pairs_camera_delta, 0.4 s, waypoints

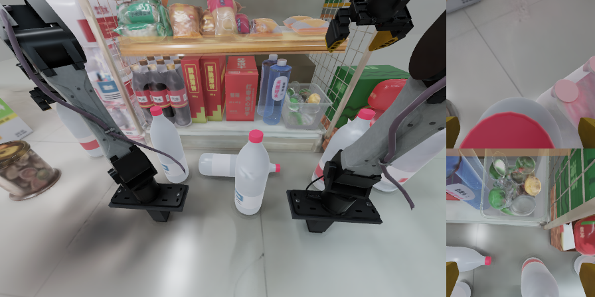R 336 -266 426, 6 30 95, 100 1 -7, 94. L -638 -190 656, -56 18 81, 64 -54 55, 88. Camera 549, -4 -74 -67

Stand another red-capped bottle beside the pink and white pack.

R: position x=+0 y=+0 z=+0 | L: position x=+15 y=+25 z=+14 rotation rx=-3.0 ry=+4.3 rz=-2.4 grip=+1
